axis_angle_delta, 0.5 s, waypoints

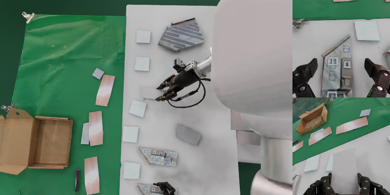R 233 -83 80, 64 34 -69, -3 -88 -47, 62. L 218 392 45, 65 -4 -76, -1 -100 4, 94. Camera 279 105 990, 2 -18 -98, -100 -9 0

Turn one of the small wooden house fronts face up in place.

right position: 0.6 5.1 5.0; rotation: 0.91 0.22 -0.36 31.7; gripper: 4.7
left position: 4.9 -9.6 3.0; rotation: -0.94 0.19 -0.29 26.2; gripper: 9.5
